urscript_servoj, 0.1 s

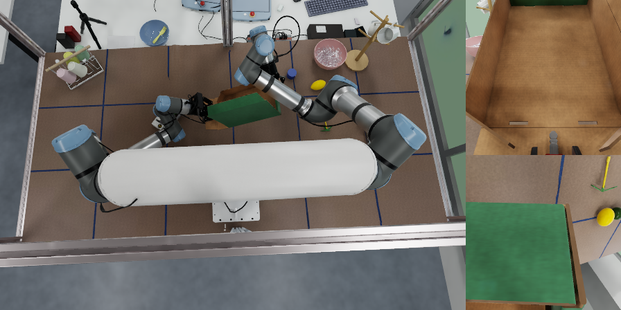R joints 53 -23 79 -176 128 14, 446 -219 356, -69 -30 -66, 5 -93 37, 10. L joints -39 -117 -88 -171 -124 -11, 435 75 219, 4 -84 -54, -100 -5 1, 39. Camera -148 13 1628, 24 0 -97, -5 -100 -1
servoj([0.9309, -0.4046, 1.3825, -3.0749, 2.2383, 0.2519]) # right
rq_move(227) # right
servoj([-0.6790, -2.0444, -1.5316, -2.9929, -2.1675, -0.1987]) # left
rq_move(142) # left

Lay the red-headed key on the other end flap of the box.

rq_move(255) # right
servoj([-0.6798, -2.0408, -1.5374, -2.9902, -2.1682, -0.1989]) # left
rq_move(145) # left
